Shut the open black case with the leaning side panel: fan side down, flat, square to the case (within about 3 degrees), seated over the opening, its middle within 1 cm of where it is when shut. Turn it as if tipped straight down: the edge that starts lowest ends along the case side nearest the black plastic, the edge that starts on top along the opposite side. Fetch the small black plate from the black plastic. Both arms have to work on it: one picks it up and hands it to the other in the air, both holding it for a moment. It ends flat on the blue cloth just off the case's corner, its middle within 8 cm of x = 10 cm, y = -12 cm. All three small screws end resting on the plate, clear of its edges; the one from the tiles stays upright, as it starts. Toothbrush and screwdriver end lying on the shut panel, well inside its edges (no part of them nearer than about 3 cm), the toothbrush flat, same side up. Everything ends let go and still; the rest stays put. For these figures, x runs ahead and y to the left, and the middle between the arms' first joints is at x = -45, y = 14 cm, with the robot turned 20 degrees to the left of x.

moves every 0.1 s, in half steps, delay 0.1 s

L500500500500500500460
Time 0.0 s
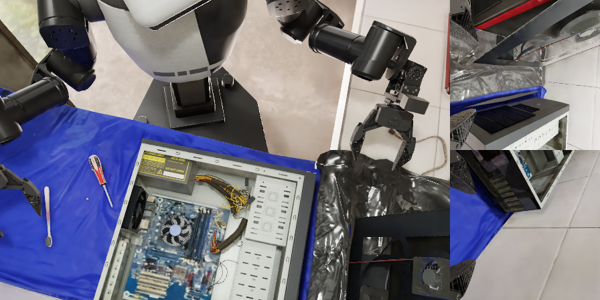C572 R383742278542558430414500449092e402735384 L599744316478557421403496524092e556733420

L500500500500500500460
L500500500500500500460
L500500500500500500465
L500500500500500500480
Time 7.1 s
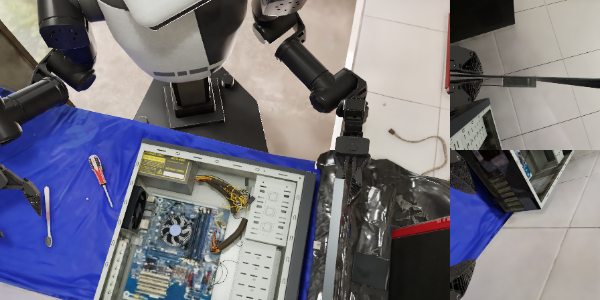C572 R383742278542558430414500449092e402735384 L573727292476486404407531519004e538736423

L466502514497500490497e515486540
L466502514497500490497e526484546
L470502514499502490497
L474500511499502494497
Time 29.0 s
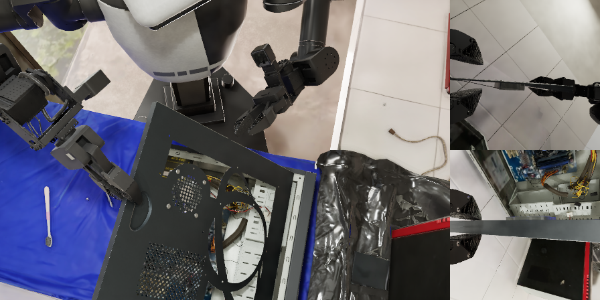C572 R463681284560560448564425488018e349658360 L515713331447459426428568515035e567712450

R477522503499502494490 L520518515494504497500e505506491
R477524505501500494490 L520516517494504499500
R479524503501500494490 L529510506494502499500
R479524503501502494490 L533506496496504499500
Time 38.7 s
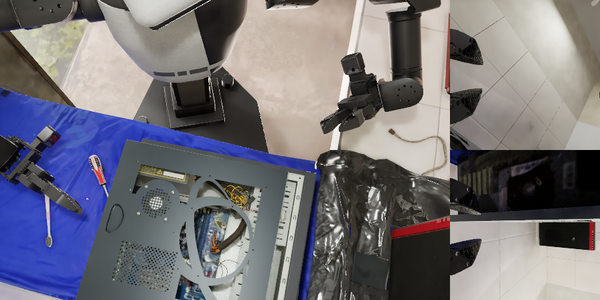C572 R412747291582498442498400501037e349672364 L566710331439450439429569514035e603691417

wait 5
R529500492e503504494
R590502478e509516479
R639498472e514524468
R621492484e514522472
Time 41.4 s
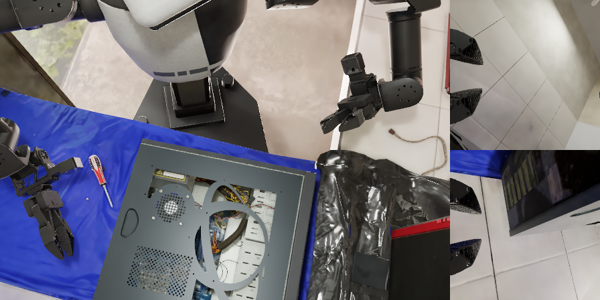C572 R400754261538518409486404474037e349671363 L566710331439450439429569514035e603691417

R401536483530540488500e494486513
R400538493530542488500e494486513
R408542506530540486500e496486514
R417540515531540482500e496486514
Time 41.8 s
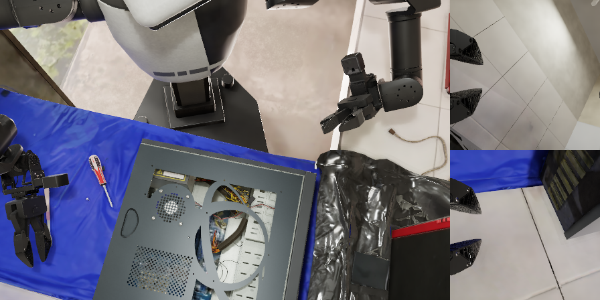C572 R379763260512538408466415460037e348669366 L566710331439450439429569514035e603691417

R422542526533540480500e496484516
R435540536531538478500e496484516
R446540543529536476500e496486514
R459540549529534476500e496486514
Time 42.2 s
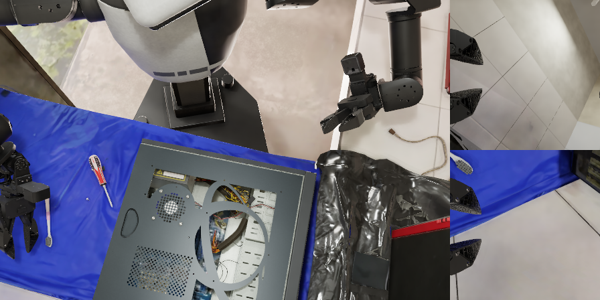C572 R366772266496557418444431455037e347666368 L566710331439450439429569514035e603691417

R470538557532532474500e496484514
R486532557528530471500e496484514
R495526554526528471500e498486514
R504524557526526471500e498488512
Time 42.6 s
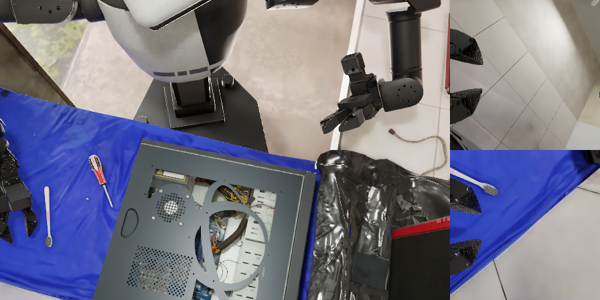C572 R361781279492575435421455458037e347663371 L566710331439450439429569514035e603691417

R512514548522526473500e498488512
R520510543520522474500e499490510
R525506540518520474500e499490510
R524500529513518476500e499490510
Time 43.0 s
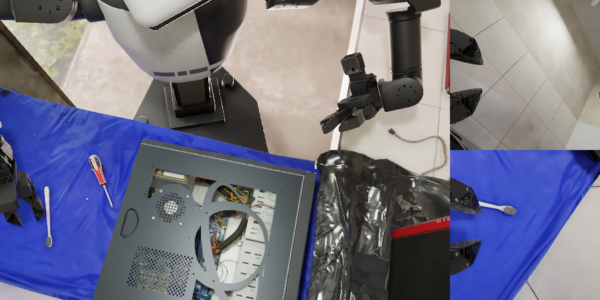C572 R364785290498586450407480468037e346661373 L566710331439450439429569514035e603691417

R523498525511514479500e499490508
R523496523510512483500e499492506
R520498519508510487500e499494506
R515496512505506491500e499496504
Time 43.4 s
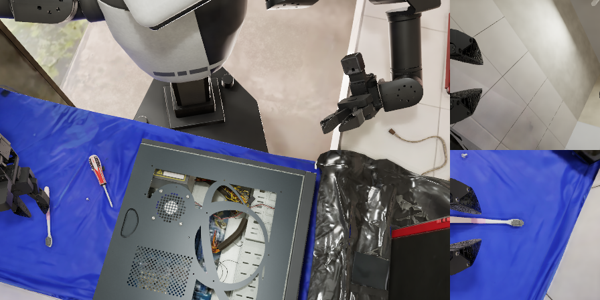C572 R369785295506590457403496478037e346660375 L566710331439450439429569514035e603691417

R509496505503504494500e499496504
R504496501e500498502
hold
hold
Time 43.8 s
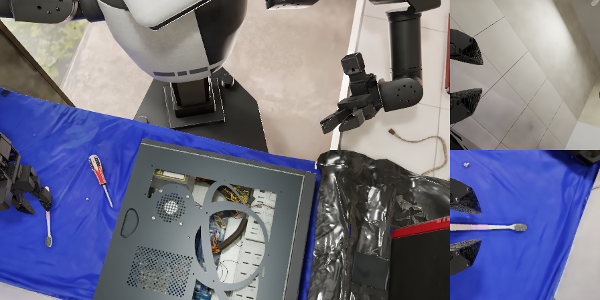C572 R370785297508591459402500480037e346661373 L566710331439450439429569514035e603691417

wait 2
R501524496e502514486
R499574494e506542458
R499590504e508548453
R498554516e505526476
R495516509
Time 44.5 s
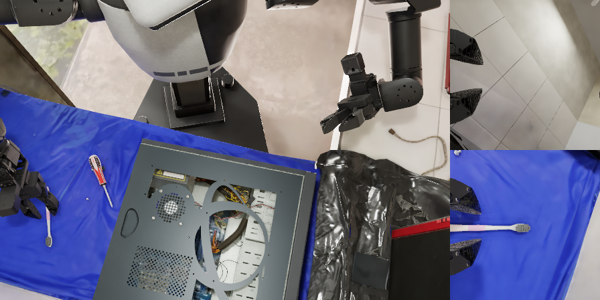C572 R371796296509590458402500480037e347666369 L566710331439450439429569514035e603691417

R496502501
hold
hold
R498500498500500500462
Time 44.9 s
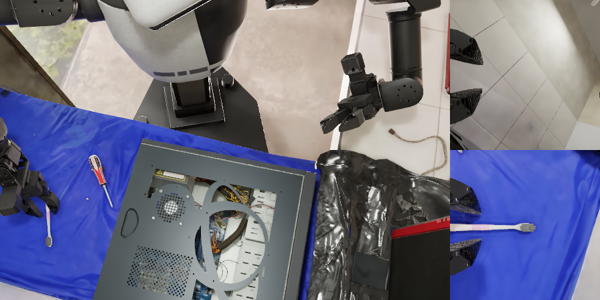C572 R370797296509591459402500480037e347666368 L566710331439450439429569514035e603691417

R500500498500500500462
R500500500500500500473
R500500500500500500490
R500500500500500500490
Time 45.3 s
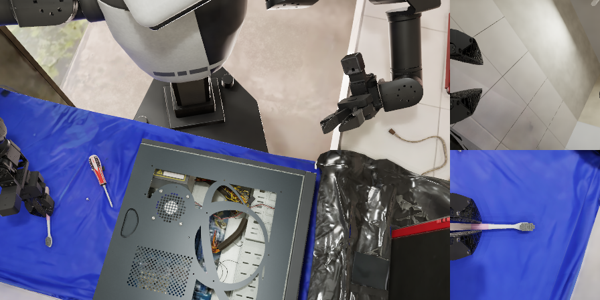C572 R370797296508591459402500480010e347666368 L566710331439450439429569514035e603691417

R500500500500500500490
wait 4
R504496497e500498500
R518478484501496496490e500494502
R536454469499490494490e499490504
R549426450497488492490e497484508
R558402443497484492490e496482512
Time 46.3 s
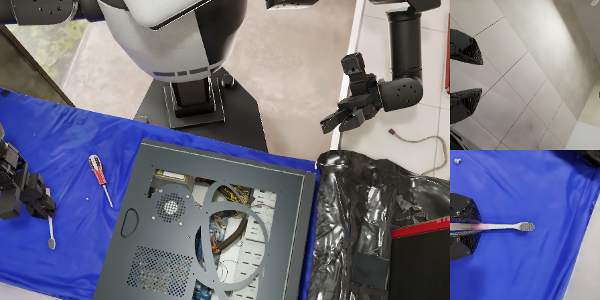C572 R376790292514591461403504475010e347664369 L566710331439450439429569514035e603691417

R560382443495480493490e496480516
R557368449493478493490e497480520
R549360462495478495490e497480522
R537360477494480501490e497484524
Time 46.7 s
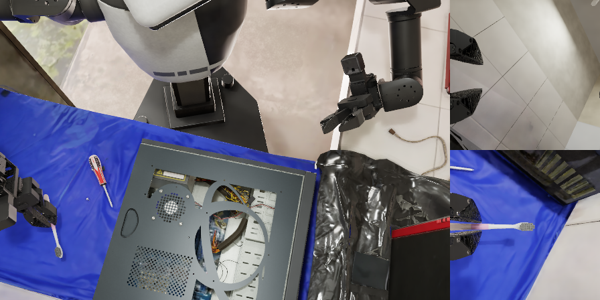C572 R387765285524590464409508460010e346661373 L566710331439450439429569514035e603691417

R530364490494480503490e497486526
R518378504496482503490e498490528
R505392509493486505490e499494526
R498412514495488507490e499496524
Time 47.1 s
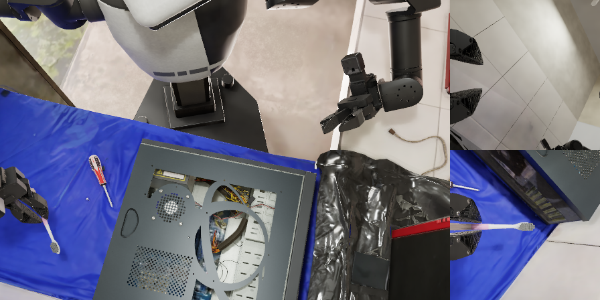C572 R391741287525590465414504448010e346658377 L566710331439450439429569514035e603691417

R496436514497492508490e500498516
R497462506496496503490e499498510
R500484502e499500508
R500496500
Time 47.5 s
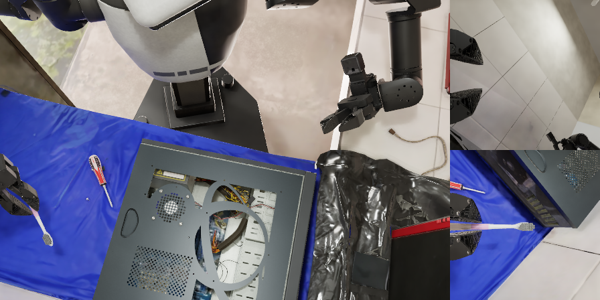C572 R390733289524591465416501445010e346658380 L566710331439450439429569514035e603691417

hold
hold
hold
R503500496e501500492
R513500481500496502490e502502472
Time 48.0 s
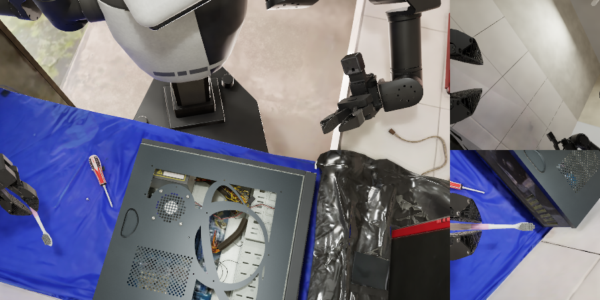C572 R390733289524590464416500445010e346658379 L566710331439450439429569514035e603691417

R528502459500492502490e505506444
R546504440499488504490e511508419
R562506428499486504490e519512402
R583510422498484502490e531516391
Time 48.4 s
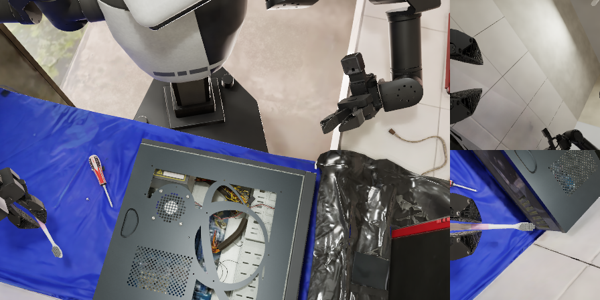C572 R399734278524591466421498438010e349660364 L566710331439450439429569514035e603691417

R601512421498482502490e544518385
R619514423500480500490e559524379
R634518433500480498490e570528382
R642520446500482498490e581530392
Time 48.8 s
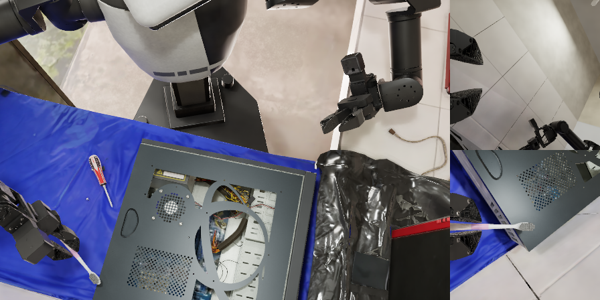C572 R423736261528591469431497428010e360664341 L566710331439450439429569514035e603691417

R646522461502484498490e588530403
R643520473503484496490e590528417
R629518485504486497490e583526434
R608516494504488499490e573522449
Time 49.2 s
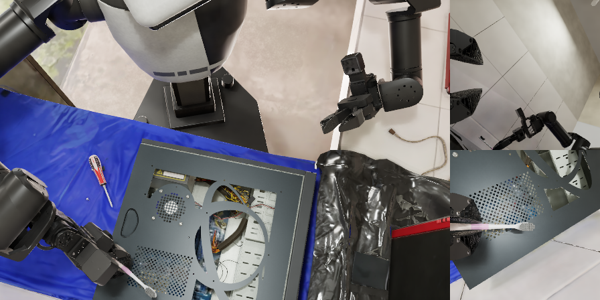C572 R452740255533591474439499420010e376669324 L566710331439450439429569514035e603691417

R583512499502492498490e555518467
R548508502e530512484
R516506502e511506495
hold
